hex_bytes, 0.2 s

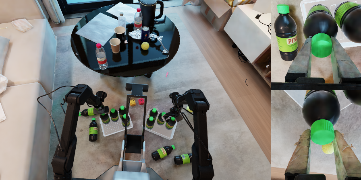R 321 1125 448, 9 100 0, -43 4 90, 30. L -229 1125 480, -1 99 10, 98 -1 19, 30. Camera 1309, 2 85 53, 100 -2 0

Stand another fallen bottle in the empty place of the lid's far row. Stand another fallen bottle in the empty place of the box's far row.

8087F98108088088038657EB7F881C8167EC7F585A
